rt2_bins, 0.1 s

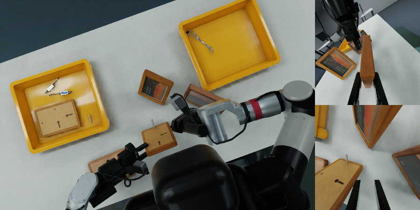R 227 -77 103, 17 31 -93, 22 -94 -28, 24. L 166 78 125, 20 -91 -36, -89 -2 -45, 21. Camera 253 -4 1294, 5 -1 -100, -34 -94 -1

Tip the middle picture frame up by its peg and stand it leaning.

0 122 109 134 113 130 116 155 137 130 129 128 152 128 255
